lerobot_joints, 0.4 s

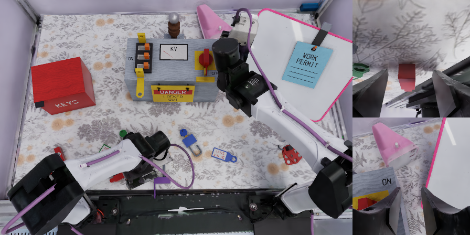R joints 32 95 74 -7 43 20, 447 -150 237, 91 -24 -34, -25 -97 1, 29. L joints -52 93 45 -52 -2 13, 114 186 14, -9 16 -98, -91 -42 1, 58. Camera 22 27 893, 31 -1 -95, -3 -100 0
{"right_j1.pos": 32.1, "right_j2.pos": 95.4, "right_j3.pos": 74.5, "right_j4.pos": -7.2, "right_j5.pos": 43.4, "right_j6.pos": 19.7, "right_grip.pos": 33, "left_j1.pos": -52.2, "left_j2.pos": 93.4, "left_j3.pos": 44.6, "left_j4.pos": -51.7, "left_j5.pos": -1.8, "left_j6.pos": 13.2, "left_grip.pos": 66}

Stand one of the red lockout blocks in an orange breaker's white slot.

{"right_j1.pos": 32.1, "right_j2.pos": 95.4, "right_j3.pos": 74.5, "right_j4.pos": -7.2, "right_j5.pos": 43.4, "right_j6.pos": 19.7, "right_grip.pos": 34, "left_j1.pos": -52.3, "left_j2.pos": 93.7, "left_j3.pos": 44.7, "left_j4.pos": -51.3, "left_j5.pos": -2.5, "left_j6.pos": 12.9, "left_grip.pos": 66}
